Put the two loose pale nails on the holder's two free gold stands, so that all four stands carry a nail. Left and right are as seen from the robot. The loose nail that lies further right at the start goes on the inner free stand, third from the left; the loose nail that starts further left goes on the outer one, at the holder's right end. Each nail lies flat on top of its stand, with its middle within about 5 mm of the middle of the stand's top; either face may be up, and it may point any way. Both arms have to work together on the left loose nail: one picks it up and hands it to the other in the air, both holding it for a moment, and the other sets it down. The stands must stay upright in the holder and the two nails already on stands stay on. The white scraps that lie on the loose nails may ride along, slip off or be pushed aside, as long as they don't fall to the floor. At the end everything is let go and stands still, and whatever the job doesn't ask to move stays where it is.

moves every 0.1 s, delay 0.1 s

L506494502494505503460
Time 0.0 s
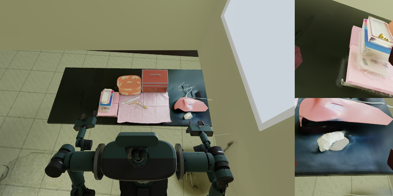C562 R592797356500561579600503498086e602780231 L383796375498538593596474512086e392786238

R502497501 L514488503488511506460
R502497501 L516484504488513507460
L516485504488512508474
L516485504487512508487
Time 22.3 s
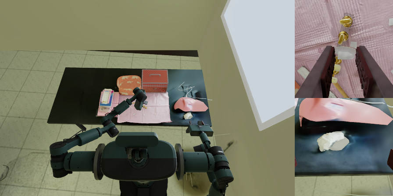C562 R592797356500561579600503498086e602780231 L488812399513599509471513405019e433749335

L502500500501505500500e501498500
Le501498501
hold
hold
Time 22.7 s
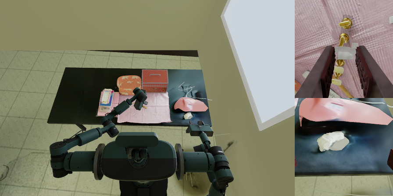C562 R592797356500561579600503498086e602780231 L488813399513599510465514407019e433749335

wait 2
L500501500
L501503501
L501503501
L500502501
L501502501
L501504501
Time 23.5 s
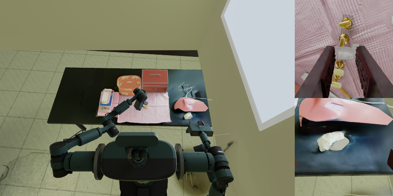C562 R592797356500561579600503498086e602780231 L489814399513599509464513408019e433749336

L501504502
L500502501
L501502501
L501503501
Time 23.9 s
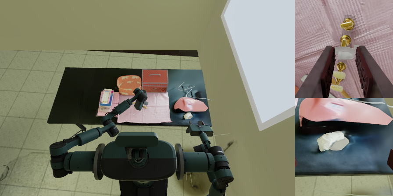C562 R592797356500561579600503498086e602780231 L489815400513599510464514408019e433748336

L500503502
L501502502
hold
hold
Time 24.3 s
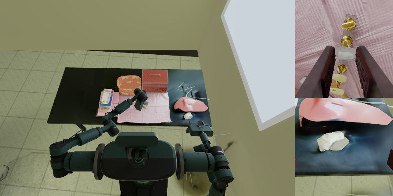C562 R592797356500561579600503498086e602780231 L489816400513599510464514408019e433747336

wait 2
L500502500
L500503500
L501503501
L501503501
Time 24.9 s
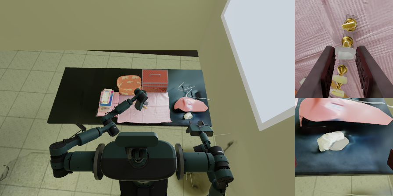C562 R592797356500561579600503498086e602780231 L489817400513599510464514408019e434747336

hold
hold
hold
hold
L500500500500500500514
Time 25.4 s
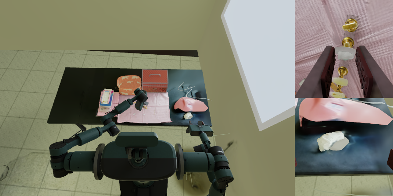C562 R592797356500561579600503498086e602780231 L489818401513599510464514408019e434746336

L500500500500500500511
hold
hold
hold
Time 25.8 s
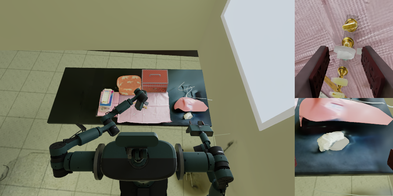C562 R592797356500561579600503498086e602780231 L489818401513599510464514408030e434746336

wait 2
L500496500
L500492500
L500486500
L500481500
L500488500
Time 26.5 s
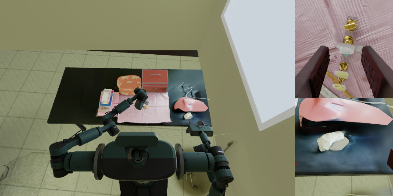C562 R592797356500561579600503498086e602780231 L490813400513599509464514408030e434746337

L500498500
hold
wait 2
L499500499500499500500e500501499
L498501497499495500500e500504498
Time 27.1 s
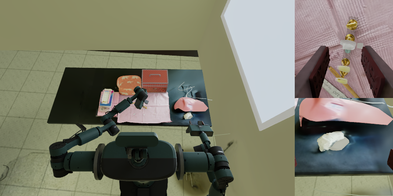C562 R592797356500561579600503498086e602780231 L490811401513599510464514408030e434746337

L496504495498490500500e500506497
L494506492497485500500e499510494
L492507489496481501500e500513492
L489507487496479501500e500514491
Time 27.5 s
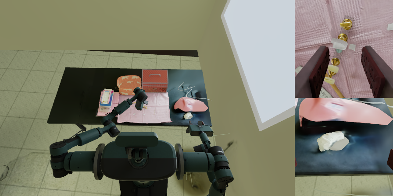C562 R592797356500561579600503498086e602780231 L488813398511599508482510402030e434749335

L488508486496477501500e499517489
L487509485496474501500e499516488
L485509484496473502500e499517487
L484509484495474502500e500515487
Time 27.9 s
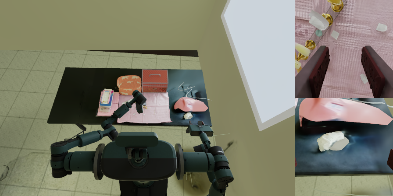C562 R592797356500561579600503498086e602780231 L483816392507600506520504402030e433756330

L484508485496475502500e500514487
L484507485497476502500e499514488
L486506486497478502500e499512489
L488505488497482502500e500509491
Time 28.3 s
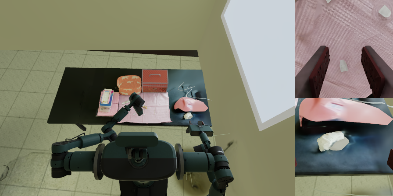C562 R592797356500561579600503498086e602780231 L476819386503600502555500417030e433762325

L491504492498487501500e500507493
L494502495499493501500e499505495
L497501498e500502498
hold
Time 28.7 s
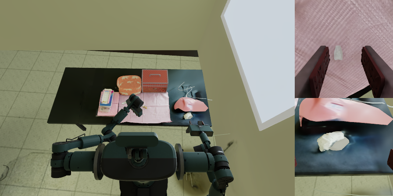C562 R592797356500561579600503498086e602780231 L473820383501600500568499427030e433764323

hold
hold
hold
L500501500500500500491
L500502501500501500491
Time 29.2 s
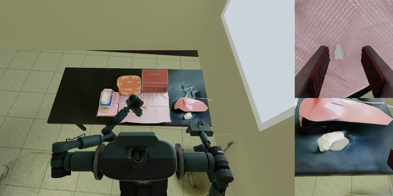C562 R592797356500561579600503498086e602780231 L472820383501600500568499427028e433764323

L499503501
L499504501500501500500
L500503501
L500502501
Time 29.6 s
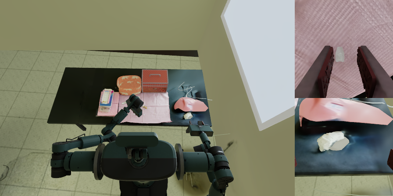C562 R592797356500561579600503498086e602780231 L472822383501600500568499426022e433764323

L500503501
L500504501
L500504501
L500502501
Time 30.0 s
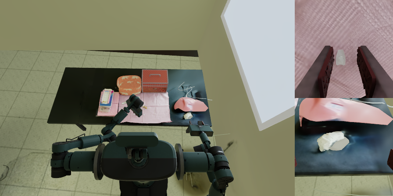C562 R592797356500561579600503498086e602780231 L472823383501600500567499426022e433764323

hold
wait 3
L499501500
L499503501
L499504501
